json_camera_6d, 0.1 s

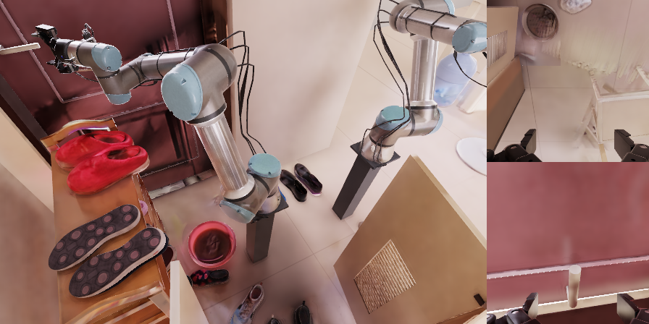R -680 -384 917, -91 -23 34, 6 74 67, 87. L 838 -75 762, 20 90 39, 90 -33 29, 88. Camera 1522, 0 -65 -76
{"right": {"position": [-0.680, -0.384, 0.917], "rotation": [0.407, -0.630, 0.662, 0.064, 0.742, 0.667], "gripper": 0.087}, "left": {"position": [0.838, -0.075, 0.762], "rotation": [-0.388, -0.289, 0.875, 0.899, -0.327, 0.291], "gripper": 0.088}}

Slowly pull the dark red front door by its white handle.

{"right": {"position": [-0.682, -0.384, 0.918], "rotation": [0.407, -0.630, 0.661, 0.064, 0.742, 0.667], "gripper": 0.087}, "left": {"position": [0.838, -0.075, 0.762], "rotation": [-0.388, -0.289, 0.875, 0.899, -0.327, 0.291], "gripper": 0.088}}
